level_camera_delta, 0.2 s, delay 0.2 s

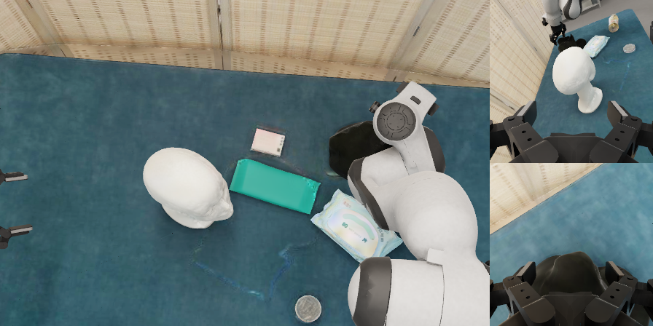R 359 1265 470, 27 91 32, 77 -1 -64, 85. L -393 1012 228, 83 49 27, 4 42 -91, 85. Camera 1377, 0 96 29, 100 0 0

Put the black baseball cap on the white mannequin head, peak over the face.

R504500503501501499499 L500500500500500500500
